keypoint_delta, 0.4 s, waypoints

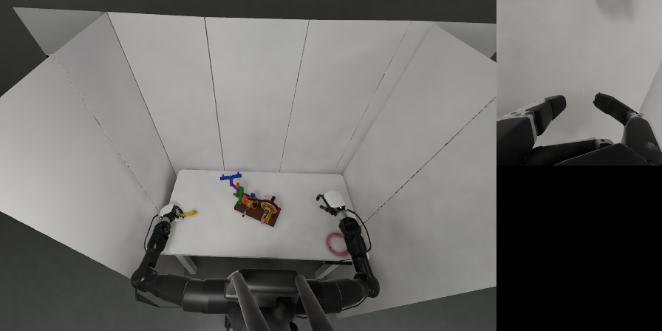R 407 1003 569, -20 91 35, -31 -40 86, 27, tips -8 126 177, -6 175 177, -9 119 109, -35 125 113, -59 129 105. L -394 1192 583, 47 87 13, -26 0 96, 17, tips 7 130 179, 7 170 177, 12 121 112, 39 124 115, 64 129 106. Camera 1200, 1 77 64, 100 -1 0

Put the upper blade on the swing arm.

R501500500500502496496498503t500501500i500499500m500500500r500500500 L522451500509497484497498515t500500500
